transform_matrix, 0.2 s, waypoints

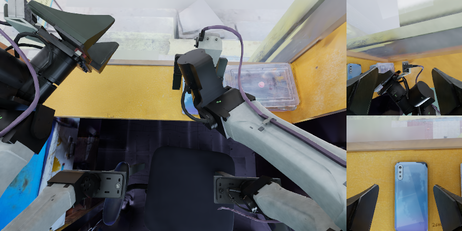R 350 -67 91, 79 6 -61, 0 -100 -9, 86. L 343 129 285, 86 -51 -4, -11 -27 96, 86. Camera 108 -19 578, 22 3 -97, 4 -100 -2
right matrix: 0.611 0.000 0.791 0.350 -0.073 -0.996 0.056 -0.067 0.788 -0.092 -0.609 0.091; gripper: 0.086
left matrix: 0.502 -0.112 0.858 0.343 0.816 -0.267 -0.512 0.129 0.286 0.957 -0.043 0.285; gripper: 0.086

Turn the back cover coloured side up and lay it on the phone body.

right matrix: 0.593 0.009 0.805 0.350 -0.082 -0.994 0.072 -0.065 0.801 -0.108 -0.589 0.103; gripper: 0.087
left gripper: 0.087
